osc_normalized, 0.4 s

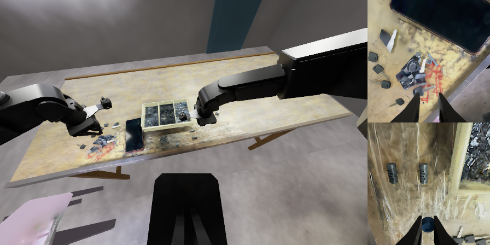R 463 -57 55, 0 0 -100, 97 23 0, 13. L 393 358 119, 0 0 -100, -74 -68 0, 20. Base. Camera 220 27 478, 51 0 -86, 0 -100 0

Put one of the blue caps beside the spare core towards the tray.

[-0.032, -0.012, -0.128, 0.016, 0.000, 0.013, 0.88, 0.000, 0.000, 0.000, 0.000, 0.000, 0.000, 0.57, 0.000, 0.000, 0.000]
